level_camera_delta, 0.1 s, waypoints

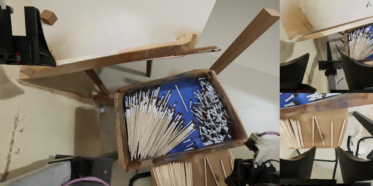R 290 500 -112, -18 96 22, 98 17 4, 59. L -257 258 180, 4 88 48, 100 0 -8, 87. Camera 577, -3 94 34, 100 3 0

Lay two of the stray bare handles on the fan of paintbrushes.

R512535514498502485499 L500500500
